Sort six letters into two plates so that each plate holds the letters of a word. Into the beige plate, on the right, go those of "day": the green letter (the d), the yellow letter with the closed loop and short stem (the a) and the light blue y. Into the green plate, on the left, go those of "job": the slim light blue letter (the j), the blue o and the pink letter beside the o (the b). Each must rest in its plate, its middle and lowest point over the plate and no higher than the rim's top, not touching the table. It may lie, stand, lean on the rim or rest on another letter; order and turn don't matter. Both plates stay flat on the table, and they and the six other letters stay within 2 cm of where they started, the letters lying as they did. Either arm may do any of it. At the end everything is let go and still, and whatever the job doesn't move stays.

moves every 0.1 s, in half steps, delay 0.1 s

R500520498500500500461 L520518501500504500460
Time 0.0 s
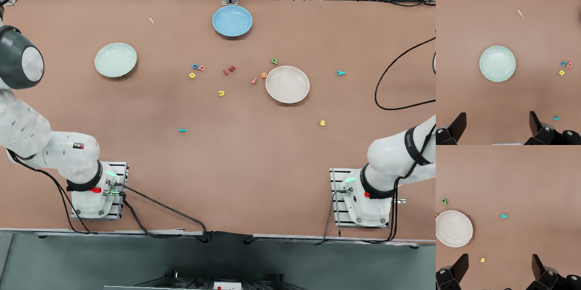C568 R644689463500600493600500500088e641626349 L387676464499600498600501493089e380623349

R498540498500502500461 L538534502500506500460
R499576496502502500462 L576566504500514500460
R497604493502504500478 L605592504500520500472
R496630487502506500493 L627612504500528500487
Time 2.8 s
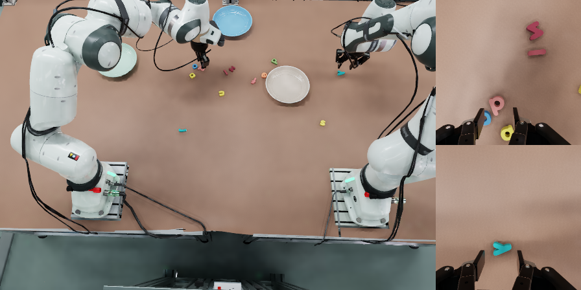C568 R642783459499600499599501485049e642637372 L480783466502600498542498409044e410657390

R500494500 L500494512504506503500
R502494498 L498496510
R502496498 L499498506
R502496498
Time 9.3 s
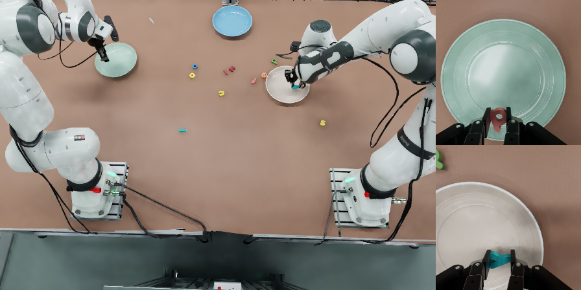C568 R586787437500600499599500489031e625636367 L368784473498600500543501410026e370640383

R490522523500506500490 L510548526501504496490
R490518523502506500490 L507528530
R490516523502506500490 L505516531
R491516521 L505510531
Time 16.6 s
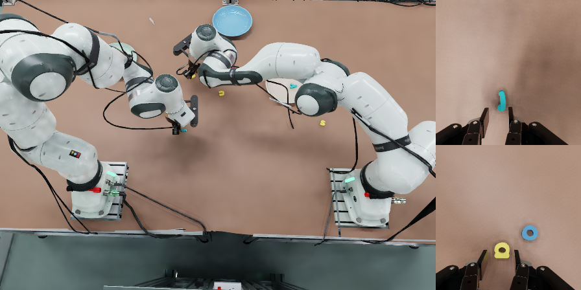C568 R468789455477596519570503571041e580697377 L456788387500600502503502400031e398628355

R485512516507500505500 L511522496
R485506516507500505500 L511514496
R488504514506500503500 L509508497
R488504514506500503500 L507508497
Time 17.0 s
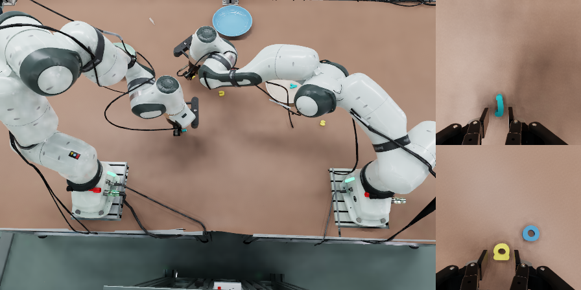C568 R468790455477595519570503571041e580699377 L457791386500600501503501400031e400629359

R488506514506500503500 L505510497
R490506511 L503510496
R491508507 L503508496
R495504505 L502506498
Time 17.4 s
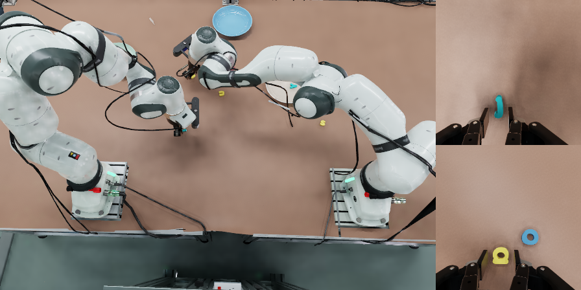C568 R467790456476595521570502572041e579700377 L457791386500600501503501400031e400630359

R497500504 L502504500
hold
hold
hold
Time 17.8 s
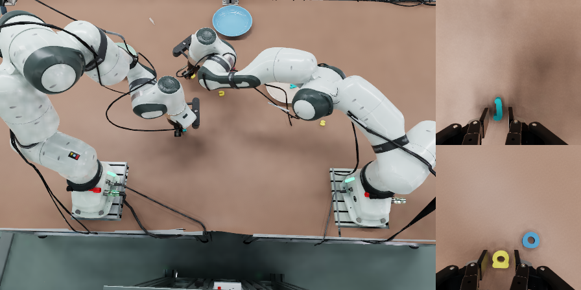C568 R466791457475594522570502571041e579702376 L457792386500600500504500400031e401630360

hold
R503500496
R503500496
R503500496
R503500496
R503500496
R503500496500500500460 L500496500500500500469
R503500496500500500460 L500496500500500500469
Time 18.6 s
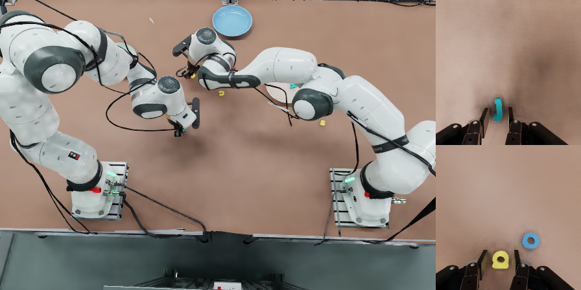C568 R466791457475594522570502571040e579702376 L458792386500600500503500400031e401630360

R502498498500500500460 L500496500500500500469
R504496499500500498476 L500496500500500500485
R504496499498500498478 L500494500500500500488
R504496499500500498478 L500494500500500500488
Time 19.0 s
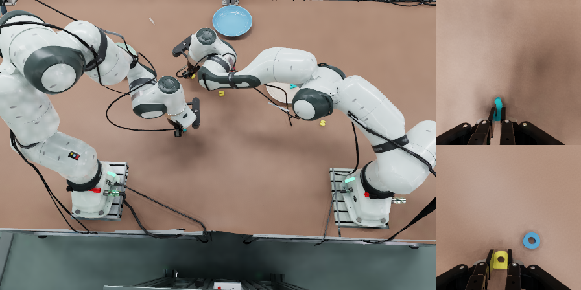C568 R466791457475594522570502572022e579702376 L458792386501600500503500400012e401630360

R504476501500500498478 L498474500500500500488
R506458501 L496454501
R526434500 L479426519
R547416497498502498490 L454404535
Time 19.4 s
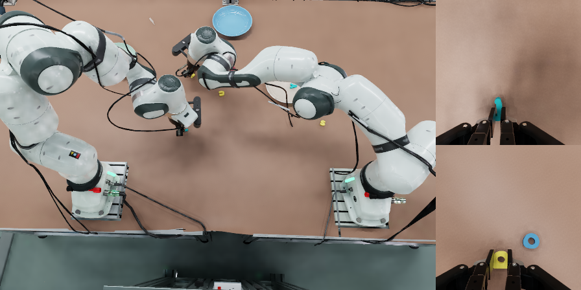C568 R466788457475594522569502572022e580698377 L460790385502600499505499400012e399629358

R584422493496502497490 L414406569503504505490
R611434489495504495490 L382414595507504507490
R643456480493504495490 L363440614505502507490
R661472471493504495490 L358464619
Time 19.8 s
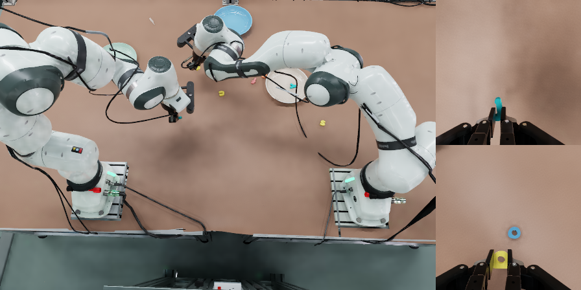C568 R475777459476594522569500572022e586681379 L451777396502600500504500400012e394624345

R674484463492502497490 L362484620
R679488457490502496490 L368498619
R679488455490500496490 L374502620
R675486457492498497490 L381504625494504501490
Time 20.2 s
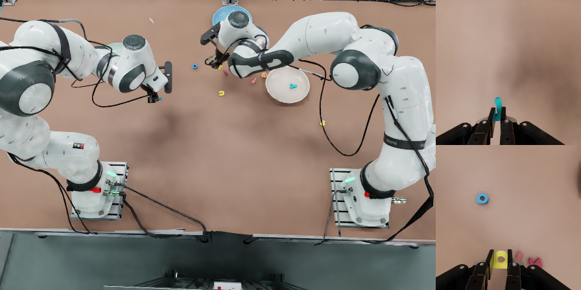C568 R501775457480596520571500570022e599661379 L430772416500600503505503400012e390623342

R668484462494496497490 L385510628494504501490
R664482463494496497490 L386514630492506499490
R661482467494498497490 L384518632492506499490
R658480472 L382520633492506501490
